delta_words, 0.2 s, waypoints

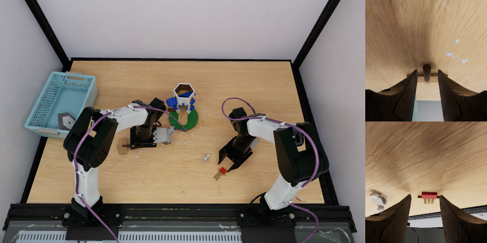R 179 946 346, -17 97 -16, 70 1 -72, 42. L -191 945 434, -16 99 -1, 9 0 -100, 30. Camera 963, 1 87 50, 100 -1 0

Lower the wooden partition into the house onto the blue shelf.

R left 1 down 10 near 8 tipnear 1 ccw 1 close 1 L left 3 down 4 away 2 tipleft 1 close 1
